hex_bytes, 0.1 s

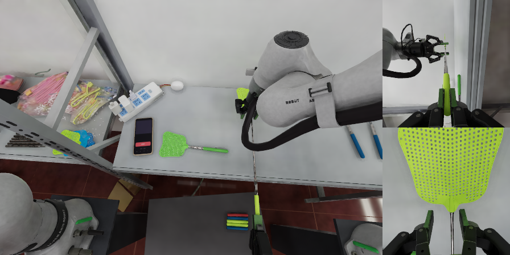R 207 606 339, 0 100 1, 100 0 -8, 45. L 181 603 -22, 7 0 100, 0 100 0, 12. Camera 659, -3 90 43, 100 3 0

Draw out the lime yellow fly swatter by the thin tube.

7FF7FD7FC80080080080F800800800800800800FFB
